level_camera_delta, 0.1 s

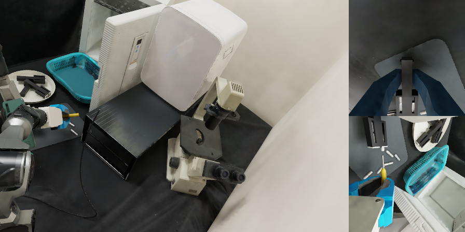R -147 790 678, 16 69 70, -36 -62 70, 11. L -299 835 632, 29 93 -22, -20 28 94, 15. Camera 879, 25 67 70, 94 -35 0

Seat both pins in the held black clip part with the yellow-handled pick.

R498498502500499500496 L500500500500500500495
